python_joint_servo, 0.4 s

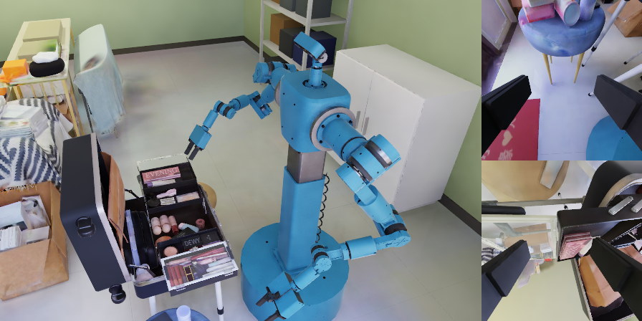R joints 99 -47 59 116 25 -60 40, 429 -462 189, 61 21 -76, -12 98 18, 71. L joints -50 -92 104 -116 26 32 -20, 331 409 14, 74 -1 -67, -2 -100 0, 72. Torso joints 144. Base. Camera 668 1195 1284, -25 -79 -56, -95 30 0
right.servo_j([1.727, -0.829, 1.025, 2.031, 0.441, -1.048, 0.703])
right.gripper.move(0.071)
left.servo_j([-0.876, -1.613, 1.814, -2.029, 0.457, 0.551, -0.353])
left.gripper.move(0.072)
torso.move(0.144)
base.move(0.000, 0.000, 0.000)

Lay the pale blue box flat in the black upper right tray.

right.servo_j([1.615, -0.718, 0.996, 2.050, 0.448, -0.965, 0.758])
base.move(0.000, 0.000, -0.005)
